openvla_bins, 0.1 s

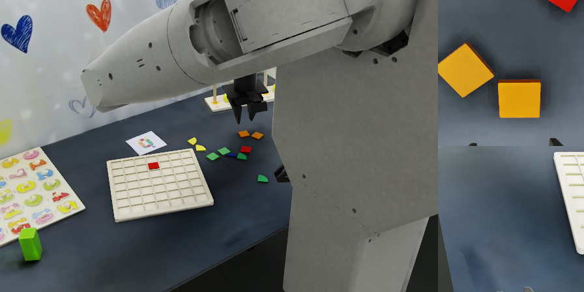R 127 60 1054, -91 42 -1, -26 -55 79, 10. L 67 -74 1358, 2 80 60, -95 19 -23, 34. Camera 779, 0 -81 -58

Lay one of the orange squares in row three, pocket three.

128 128 128 128 128 128 30 128 130 130 128 128 128 99
